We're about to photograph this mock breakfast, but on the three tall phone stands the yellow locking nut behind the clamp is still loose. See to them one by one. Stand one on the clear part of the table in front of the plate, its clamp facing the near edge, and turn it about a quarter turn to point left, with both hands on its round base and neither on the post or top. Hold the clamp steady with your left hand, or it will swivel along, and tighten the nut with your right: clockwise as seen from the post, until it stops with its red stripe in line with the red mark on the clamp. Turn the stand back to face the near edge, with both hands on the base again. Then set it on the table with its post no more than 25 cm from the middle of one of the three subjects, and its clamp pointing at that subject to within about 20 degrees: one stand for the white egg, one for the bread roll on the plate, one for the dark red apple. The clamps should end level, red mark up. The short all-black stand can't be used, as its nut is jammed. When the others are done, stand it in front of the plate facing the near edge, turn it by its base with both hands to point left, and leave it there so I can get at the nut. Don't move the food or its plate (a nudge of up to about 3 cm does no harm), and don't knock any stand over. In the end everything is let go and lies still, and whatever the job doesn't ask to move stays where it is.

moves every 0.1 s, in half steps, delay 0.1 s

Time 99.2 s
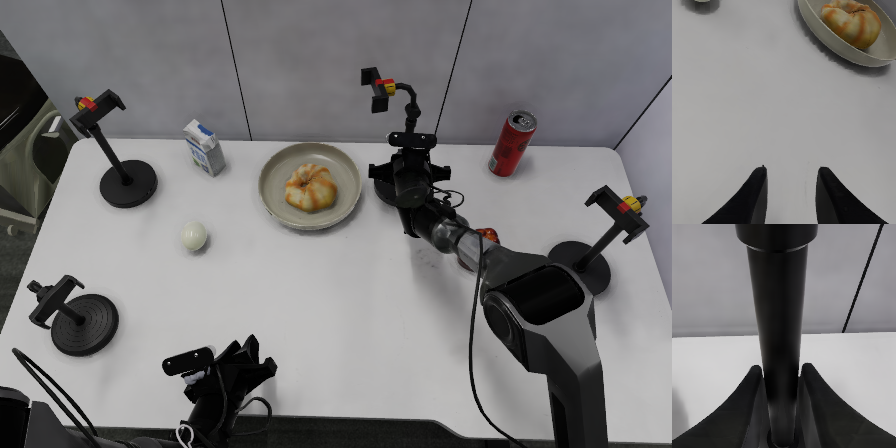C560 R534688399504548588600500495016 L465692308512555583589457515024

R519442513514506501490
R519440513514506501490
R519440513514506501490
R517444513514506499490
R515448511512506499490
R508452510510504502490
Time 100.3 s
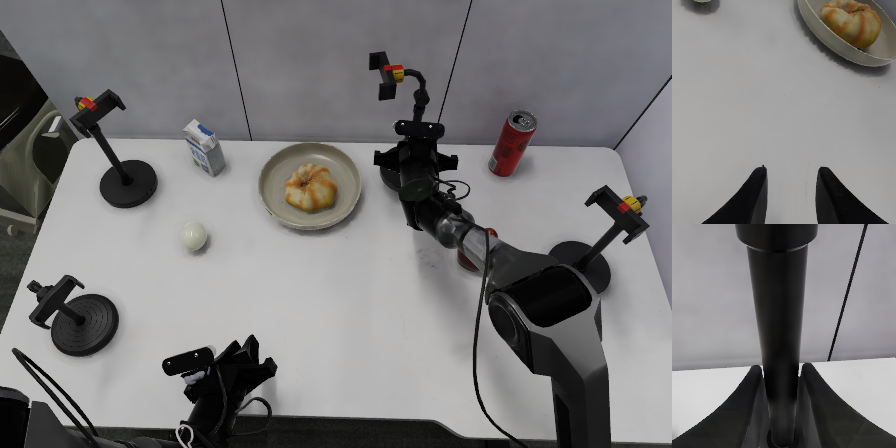C560 R536681401507542590600501492016 L465692308512555583589457515023

R496506498
R498506498
R498506500
R500506500
R500506500
R500506500
R500504500
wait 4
R500516500
R500530500
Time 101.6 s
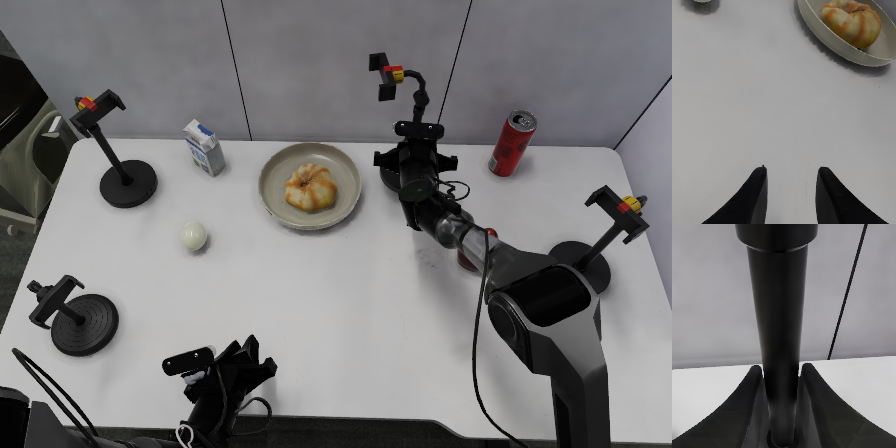C560 R536681401507542590600501492016 L465692308512555583589457515023

R500538500
R500542498
R502540498
R504534498
R506528498
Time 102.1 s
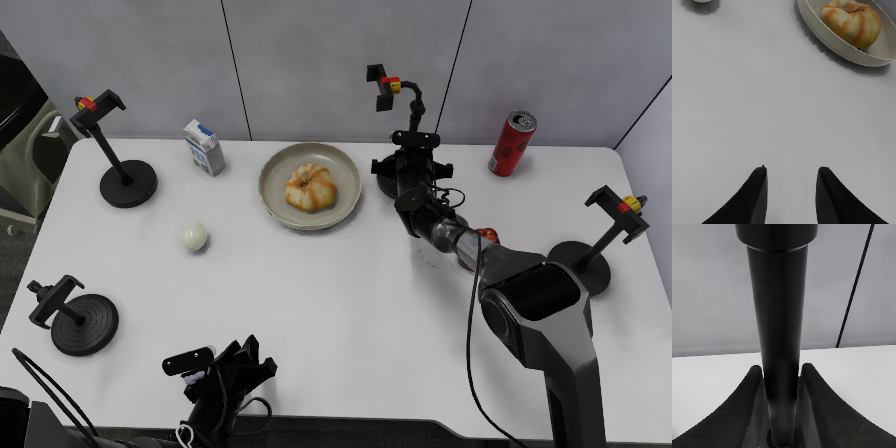C560 R535688401506543590600501493016 L465692308512555583589457515023

R506524498
R506520496500502498537
R508520496498502498537
R508524494496502498528
R501546488490500498508
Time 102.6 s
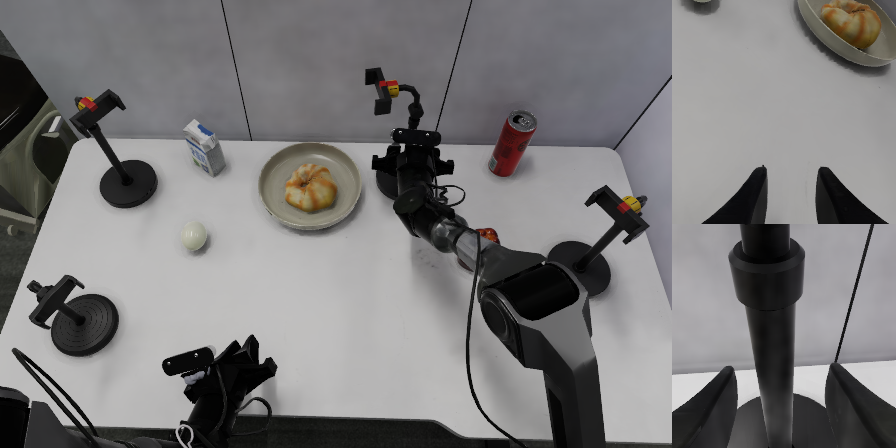C560 R536684403507537593600502492047 L465692308512555583589457515023

R499562486486498499500
R499564486484498499500
R499560486486498499500
R498552460488498499500
R497534436490498498500
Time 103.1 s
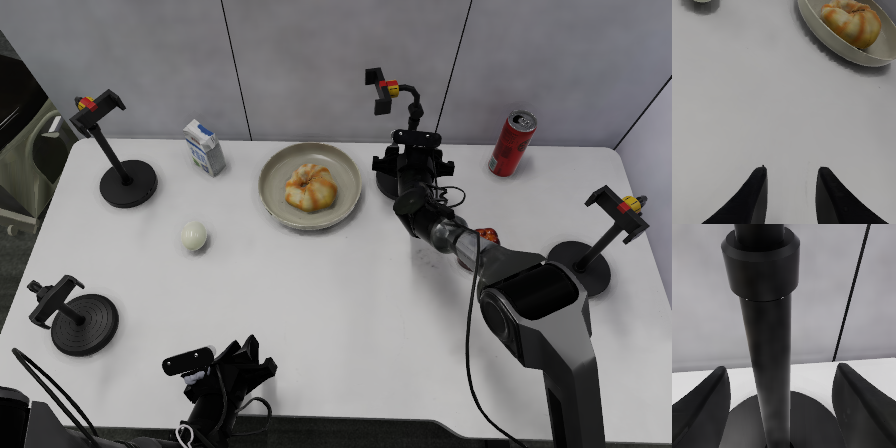C560 R536687402508539592600501491051 L465692308512555583589457515023

R502504422
R504470420504498500500
R508456426508498502500
R521454429508496502506
R529456431508496500506
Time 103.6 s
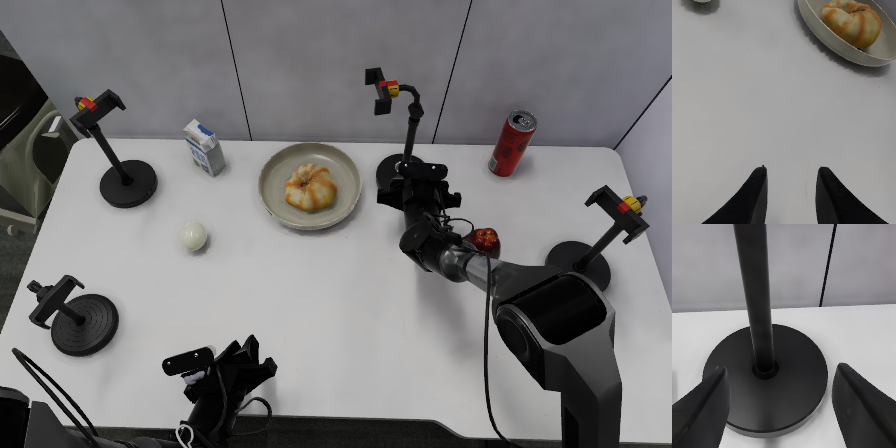C560 R538689385506543590600500493052 L465692308512555583589457515023

R535456430508496500500
R526464457508498500500
R532470458508498500500
R542472450506496500500
R555472439506498500500
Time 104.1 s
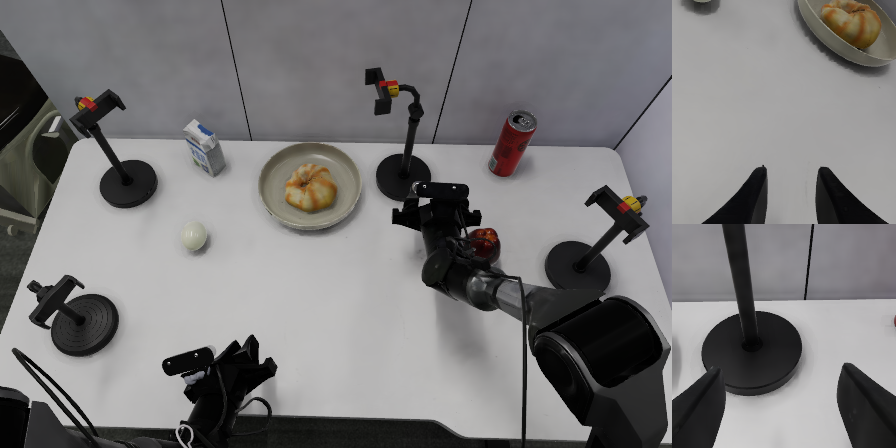C560 R543683373503541591600500497056 L465692308512555583589457515023

R542476460506500500500
R544482462508500500505
R552484455508498500505
R563486445508498500500
R544486464506500500500
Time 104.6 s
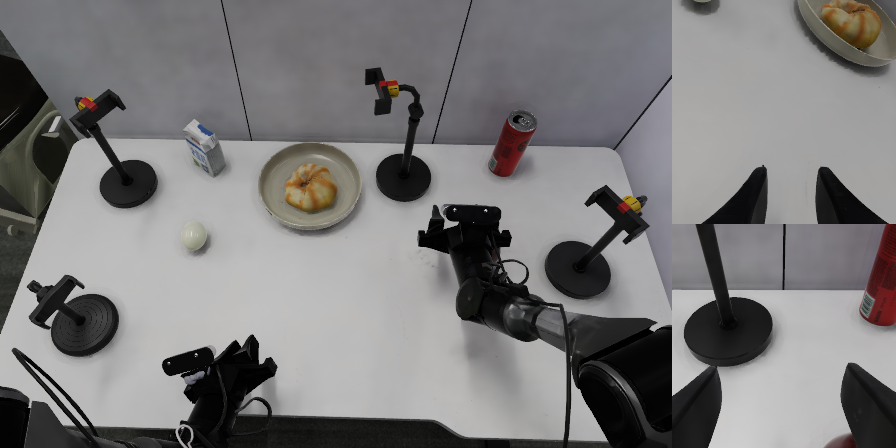C560 R553681362501540592600500499060 L465692308512555583589457515023

R544486464506500500500
R554488459508500500500
R566492449508500500500
R546492464506500500500
R546492466506498500505
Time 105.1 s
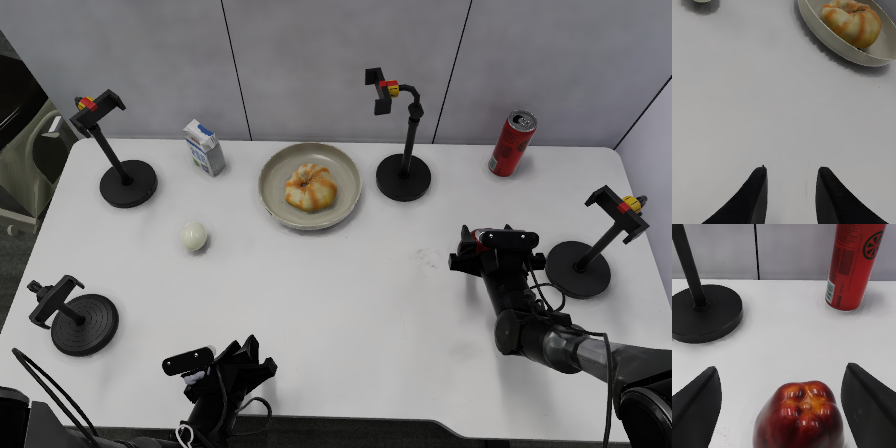C560 R564681352501539592600500500060 L465692308512555583589457515023

R554494461506500500505
R566496451506500500500
R544494466
R547494470
R556496467
